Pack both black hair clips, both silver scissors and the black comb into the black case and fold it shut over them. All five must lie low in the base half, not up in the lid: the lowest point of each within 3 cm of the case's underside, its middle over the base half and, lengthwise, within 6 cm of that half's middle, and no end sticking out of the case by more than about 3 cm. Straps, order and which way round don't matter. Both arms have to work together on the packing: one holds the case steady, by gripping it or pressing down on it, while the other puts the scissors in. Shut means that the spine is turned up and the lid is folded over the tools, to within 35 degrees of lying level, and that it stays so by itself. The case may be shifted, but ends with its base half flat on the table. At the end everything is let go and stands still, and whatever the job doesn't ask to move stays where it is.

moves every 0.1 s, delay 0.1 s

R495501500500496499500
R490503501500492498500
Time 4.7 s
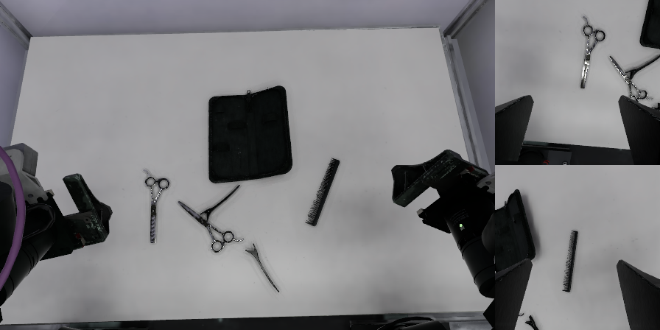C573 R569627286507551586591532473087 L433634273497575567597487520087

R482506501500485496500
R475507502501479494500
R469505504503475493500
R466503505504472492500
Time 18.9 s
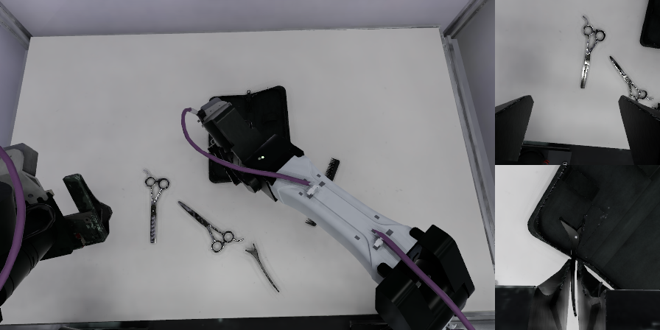C573 R492676306469586542582501558004 L433634273497575566597487520087

R509504528503534499496
R510506526503533498496
R511506524503533498496
R511506523503530498496
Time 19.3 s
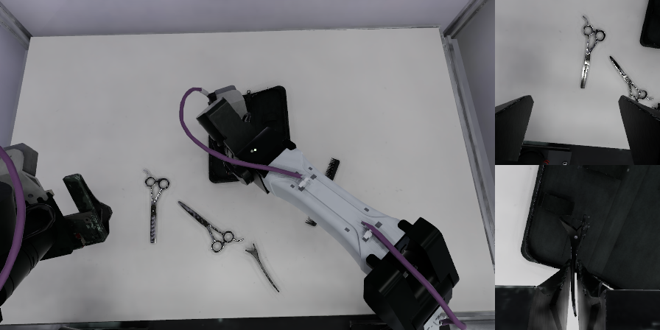C573 R493676311480585548593501536004 L433634273497575566597487520087

R510508522503528498496
R509510520503520498496
R509512518503514498496
R508511516503508497496
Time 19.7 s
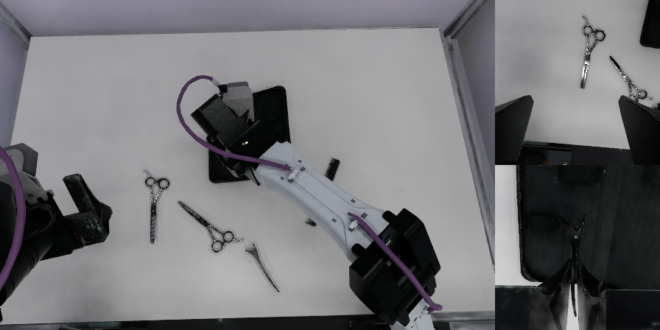C573 R495679315493586551599501511004 L433634273497575566597487520087

R507510517504506497496
R507511518504505497496
R507511519504504498496
R507509520505504498496
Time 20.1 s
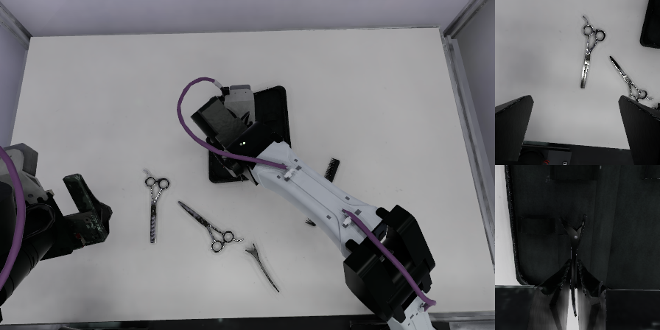C573 R495681315495586551600500509004 L433634273497575566597487520087

R506506520505504499496
R507506519505504498496
R508506517504504498496
R508506517504504498496
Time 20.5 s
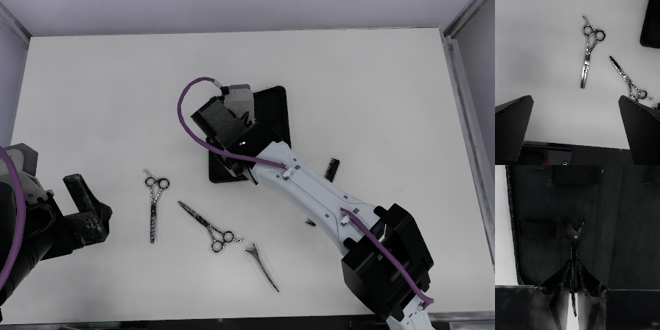C573 R495682316495586551600501509004 L433634273497575566597487520087

R508506516504504498496
R508505516504504498496
R508506516504504498496
R509506516504504497496
R509506516504504497496
R509506515503504497496
R509506515503504497496
R509506515503504498496
R509505515504504498496
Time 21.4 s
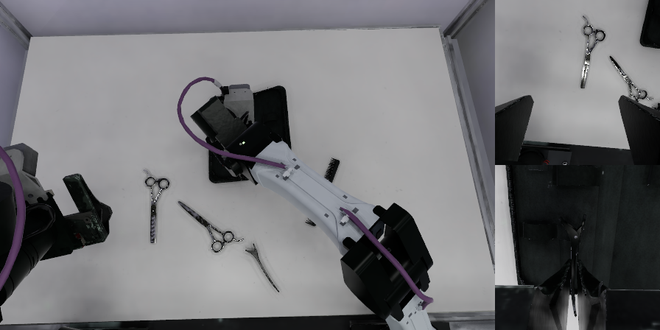C573 R495682316495585552600501508004 L433634273497575566597487520087

R509504516504504498496
R508505515504504498496
R509505515503504497496
R509505515503504497496
R509505515503503497496
R509504515503503498496
R509504515504504498496
R509504515504503498496
R508504515504503498496
R509504514503503497496
R509504514503503497496
R509504514503503497496
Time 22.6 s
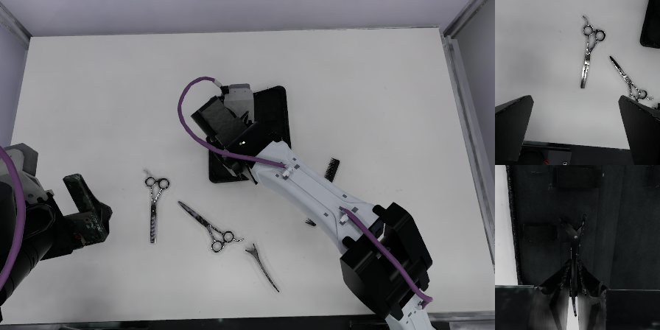C573 R494682317494585552600501508004 L433634273497575566597487520087

R509504514503503497496
R509504514503503497496
R511507516503503497496
R512509518503503498496
R510508519503502499496
R508506518503501499496
R505506514503500499496
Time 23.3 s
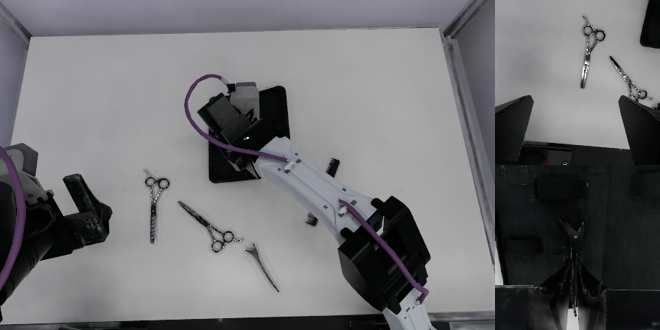C573 R498685320498585552600500505004 L433634273497575566597487520087

R503507512503500499496
R501504510503499500496
R500502508503499500496
R501502507502500499514
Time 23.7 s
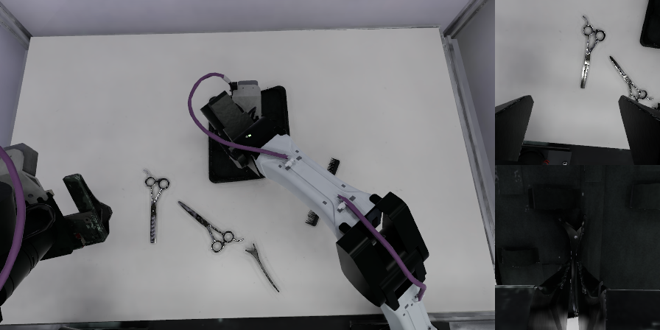C573 R498687322498585553600500505004 L433634273497575566597487520087

R502503505502500499513
R502503504501500499512
R502502504
R503502504
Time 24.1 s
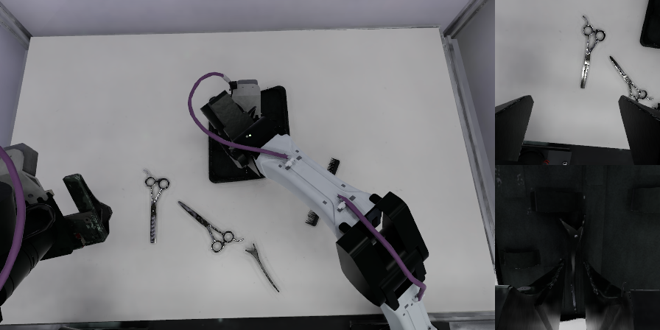C573 R498687322497585553600500505016 L433634273497575566597487520087

R502502504
R502502504
R502492504
R502481504
R503471493502497499505
R503461482503495500505
R505465467504492500512
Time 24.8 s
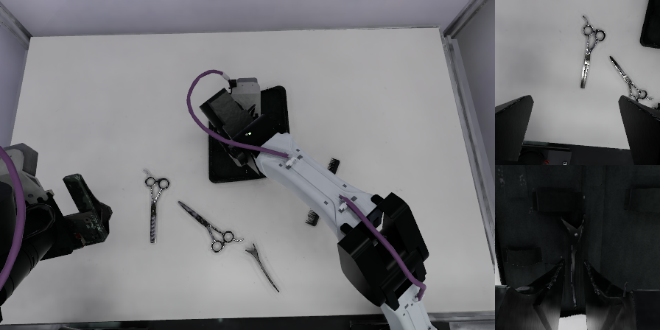C573 R498685322498585553600500505019 L433634273497575566597487520087

R504464456505489501509
R499468454506487502507
R493474456507486503510
R491479458507486504510
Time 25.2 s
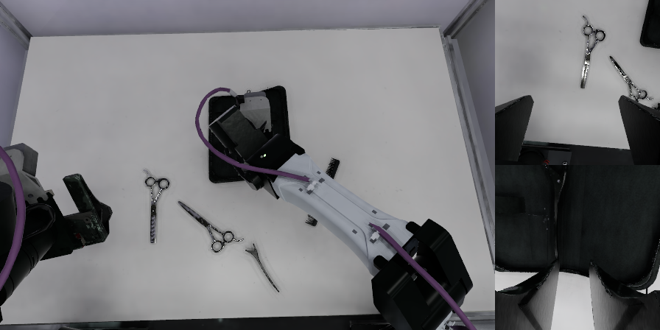C573 R504679309496585553599497512031 L433634273497575566597487520087

R493482458507486504507
R494483458507486504508
R493483458507486505507
R492484458507486505505
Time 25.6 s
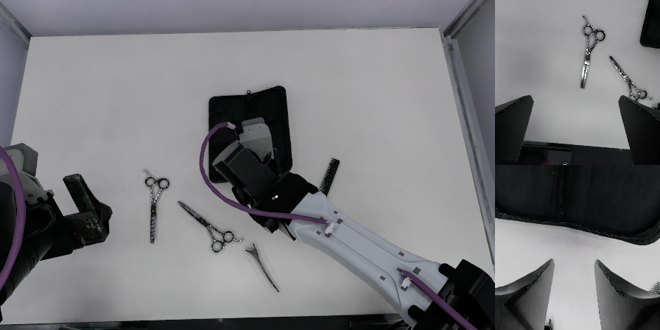C573 R505678296490584553597497522040 L433634273497575566597487520087

R493487457506487505500
R493490456506487505500
R495492456506487505500
R496494456506487504500
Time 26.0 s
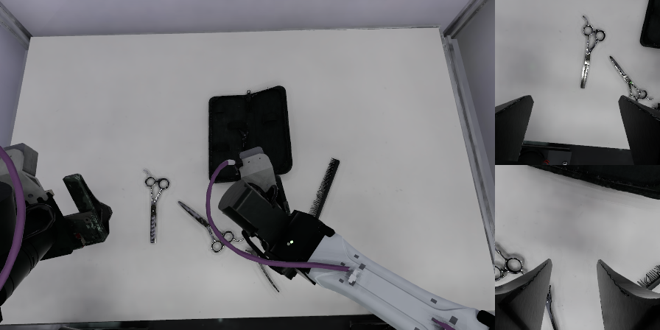C573 R506676280481582554594498535045 L433634273497575566597487520087

R496495457506488504500
R496496459506488504500
R497500459506488504500
R499503461506489504500
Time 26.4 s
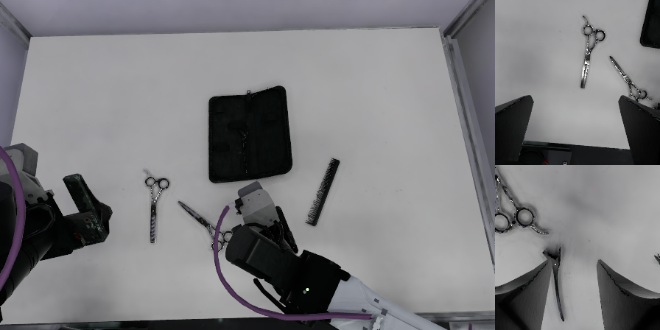C573 R506677267474581553589499546045 L433634273497575566597487520087

R498504465506491504500
R497501476505494504500
R495505488504498504500
R495508497504500504500
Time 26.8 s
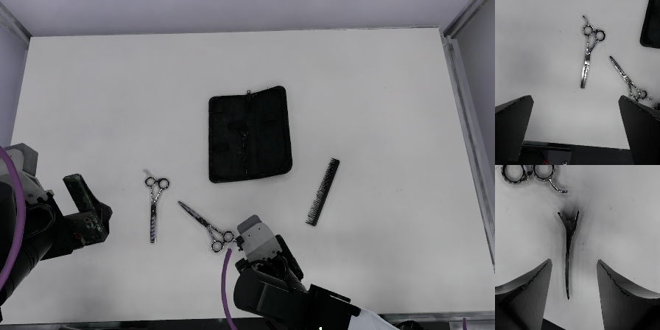C573 R508680253467579551582498557045 L433634273497575566597487520087

R497512499503501504500
R497513499503501503500
R496512499502501502500
R495511500
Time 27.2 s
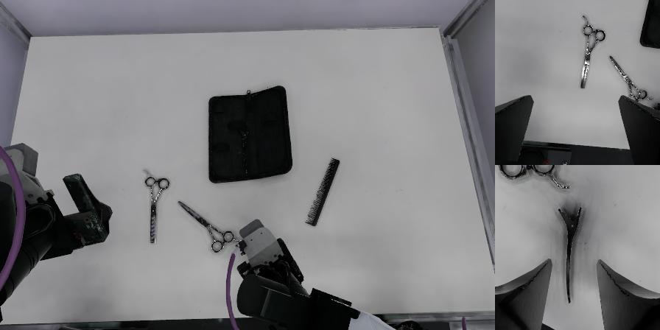C573 R508683253466578552582498557045 L433634273497575566597487520087

R496510500
R497511500
R497511499
R497509499
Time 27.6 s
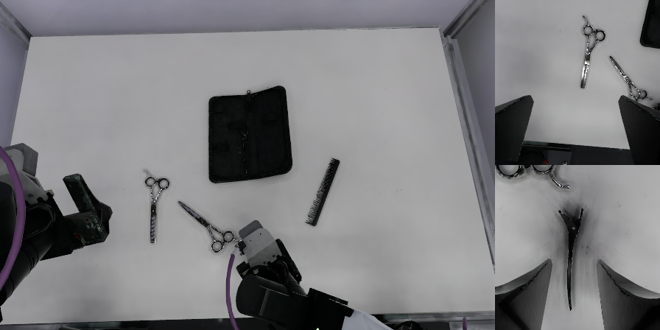C573 R508686253465578553583499556045 L433634273497575566597487520087

R497506499
R497503499
R498502499
R499502499
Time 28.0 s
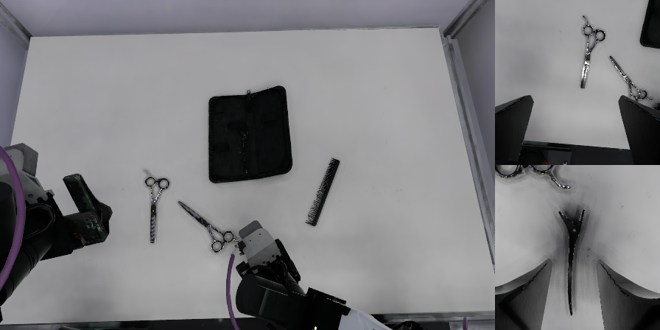C573 R507687253465577553583499556045 L433634273497575566597487520087

R499503499
R500503498
R500503498
R500503498
R499502499
R499502499
R499502498
R499502499
R499502499
R499504499
R499506499
R499506499501500501460
R500506498501500501460
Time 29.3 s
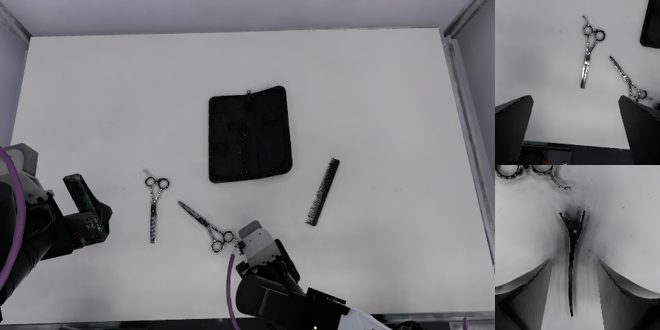C573 R507688253465577553583499556040 L433634273497575566597487520087

R500504498501500501466
R499503498501500501495
R499503498
R500503498
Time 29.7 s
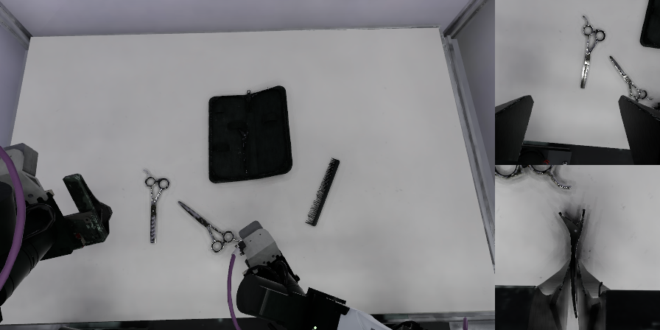C573 R507688253465577553583500556004 L433634273497575566597487520087

R500492498
R500481498
R498468507501501500496
R494455517501503501496
R487457532502506502496
R490469541502508501496
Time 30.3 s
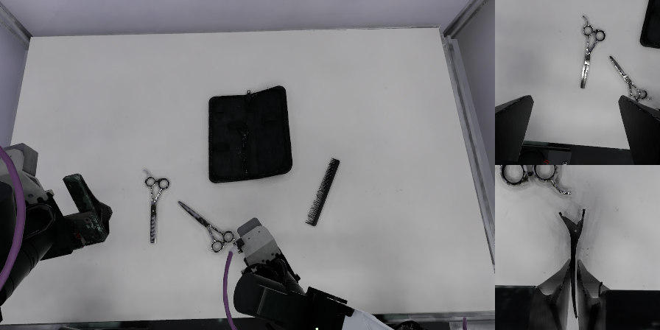C573 R506681255465577554584500555004 L433634273497575566597487520087

R494484544500508499496
R497496529499505497496
R495496529499504498496
R491492532500504499496
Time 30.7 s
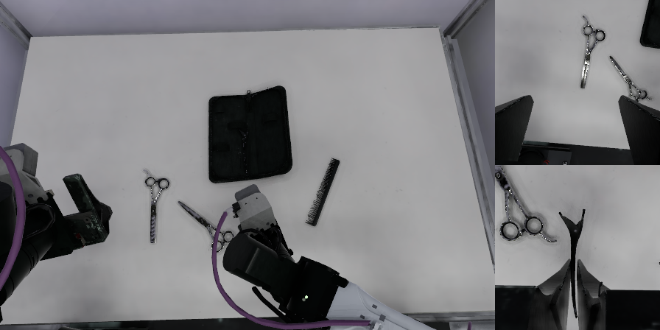C573 R504676267471576558589499546004 L433634273497575566597487520087

R487489542500506501496
R489491533500504501496
R490494532500504501496
R489496532499504500496
